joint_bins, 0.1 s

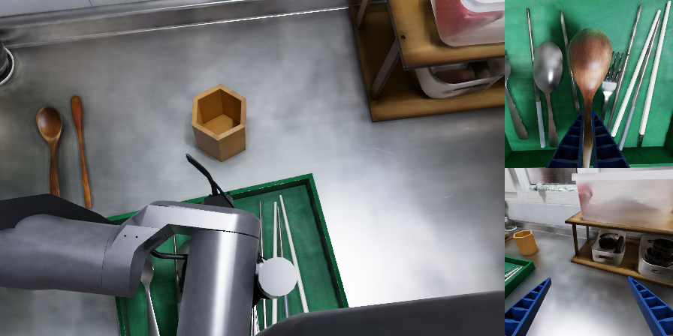R joints 22 -11 -61 -110 73 -81 15, 246 -409 204, 90 37 -25, 38 -93 -1, 101. L joints -66 37 -79 -125 58 88 -17, 217 47 62, 7 0 -100, 9 -100 0, 9. Camera 140 28 841, 31 -4 -95, -12 -99 0

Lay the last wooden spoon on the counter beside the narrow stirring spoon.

128 128 128 128 128 128 128 255 127 132 130 124 131 129 128 0
